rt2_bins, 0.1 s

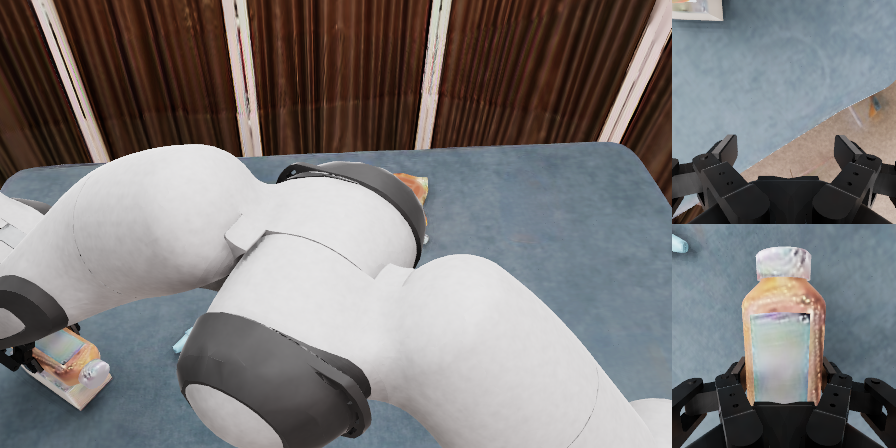R 339 397 88, 0 -1 -100, -85 52 -1, 58. L 343 613 109, -1 4 -100, -85 53 3, 85. Camera -96 -9 814, 68 -1 -73, -2 -100 0

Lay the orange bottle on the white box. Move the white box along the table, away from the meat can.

0 128 129 125 128 128 128 203 128 129 128 128 127 128 0
